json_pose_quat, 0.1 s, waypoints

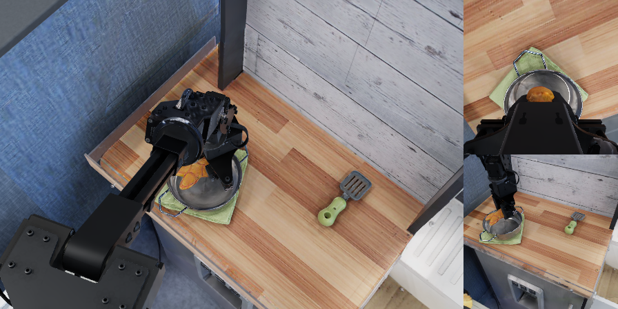R 272 110 62, 1 2 -100, -38 -92 -3, 20. Camera 74 -101 769, 29 26 -92, 66 -75 0
{"arm": {"position": [0.272, 0.110, 0.062], "rotation": [0.012, -0.981, 0.196, -0.005], "gripper": 0.020}}

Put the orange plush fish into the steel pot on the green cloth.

{"arm": {"position": [0.272, 0.110, 0.040], "rotation": [0.001, -0.981, 0.193, 0.001], "gripper": 0.000}}
